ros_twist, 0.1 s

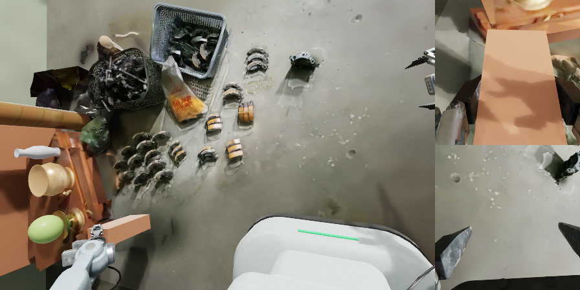R 446 -201 225, 2 50 -87, 93 32 20, 101. L -66 841 285, -11 72 -69, 99 16 0, 65. Camera 295 -2 991, 1 41 -91, 0 -91 -41

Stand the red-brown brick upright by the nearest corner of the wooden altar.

right_twist: {linear: {x: 0.000, y: 0.000, z: 0.000}, angular: {x: 0.00, y: 0.00, z: 0.00}}
right_gripper: {position: 0.101}
left_twist: {linear: {x: -0.081, y: 0.126, z: -0.043}, angular: {x: -0.01, y: 0.01, z: 0.24}}
left_gripper: {position: 0.025}
